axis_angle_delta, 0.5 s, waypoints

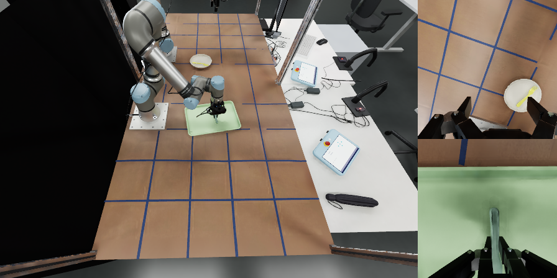R 472 -397 37, 0 0 -100, -98 -18 0, 15. L 468 463 342, -4 -1 -100, 34 -94 0, 88. Camera 408 -1135 988, 1 50 -87, 100 -1 1

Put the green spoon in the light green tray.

right position: 0.0 0.0 -1.6; rotation: 0.27 0.81 0.52 0.1; gripper: 2.9
left position: 0.0 0.0 0.0
